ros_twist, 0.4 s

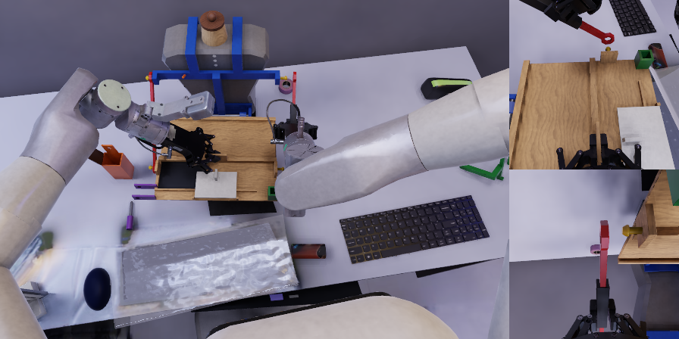R 480 -137 190, 71 -19 -68, 25 97 -2, 14. L 470 43 135, -21 -67 -71, -97 23 7, 5. Camera 124 29 848, 38 -9 -92, -22 -98 0

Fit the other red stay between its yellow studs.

right_twist: {linear: {x: 0.003, y: 0.004, z: -0.005}, angular: {x: 0.00, y: 0.00, z: 0.00}}
right_gripper: {position: 0.000}
left_twist: {linear: {x: 0.000, y: -0.001, z: 0.002}, angular: {x: 0.00, y: 0.01, z: 0.00}}
left_gripper: {position: 0.000}
